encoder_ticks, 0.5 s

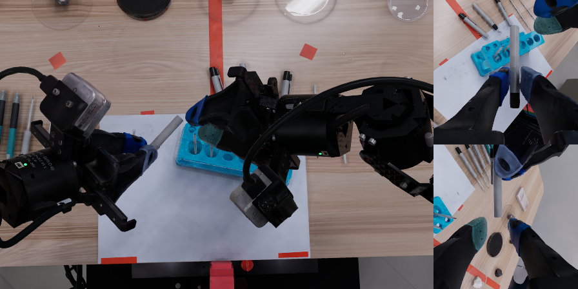R joints 34 44 -64 100 -39 25 26, 246 23 195, 13 86 -49, 41 41 81, 21. L joints 13 -34 2 116 -62 -21 64, 222 78 184, 30 -71 -64, -63 -65 42, 9. Camera 157 8 698, 13 -1 -99, -3 -100 0
2437,2549,1319,3184,1603,2337,2344,21,2198,1663,2068,3371,1343,1810,2779,9

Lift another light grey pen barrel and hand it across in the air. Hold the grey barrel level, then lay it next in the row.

2356,2634,1369,3190,1735,2288,2344,17,2198,1663,2068,3371,1343,1810,2779,0
